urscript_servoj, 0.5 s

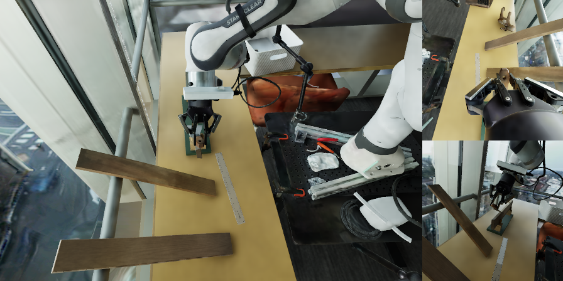R joints -12 23 6 -107 40 118 46, 618 61 232, 0 61 -79, 97 19 14, 31. Camera 569 499 827, 2 -60 -80, -100 -3 0
servoj([-0.2097, 0.4076, 0.0969, -1.8672, 0.6935, 2.0526, 0.8075])
rq_move(166)

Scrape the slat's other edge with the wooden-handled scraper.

servoj([-0.1595, 0.3439, 0.1485, -1.9783, 0.7851, 2.1335, 0.8468])
rq_move(255)
